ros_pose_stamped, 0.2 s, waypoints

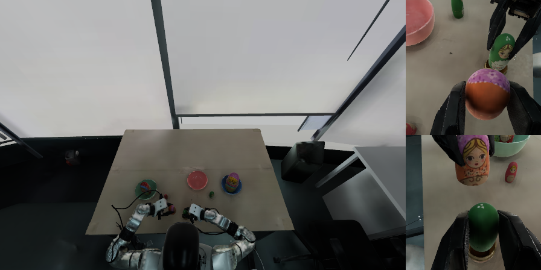R 226 33 92, 25 89 -39, 96 -27 -1, 26. L 238 102 121, 22 -82 -53, -96 -27 1, 34. Camera -46 -45 1077, 65 -2 -76, -1 -100 2
right_pose: {position: {x: 0.2261, y: 0.0333, z: 0.0918}, orientation: {x: -0.667, y: -0.498, z: -0.438, w: 0.338}}
right_gripper: {position: 0.0257}
left_pose: {position: {x: 0.2376, y: 0.1025, z: 0.1205}, orientation: {x: 0.699, y: -0.524, z: 0.384, w: 0.298}}
left_gripper: {position: 0.0337}

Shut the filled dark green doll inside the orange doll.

right_pose: {position: {x: 0.2259, y: 0.0332, z: 0.0759}, orientation: {x: -0.666, y: -0.500, z: -0.436, w: 0.341}}
right_gripper: {position: 0.0145}
left_pose: {position: {x: 0.2373, y: 0.1021, z: 0.1207}, orientation: {x: 0.697, y: -0.531, z: 0.380, w: 0.296}}
left_gripper: {position: 0.0238}
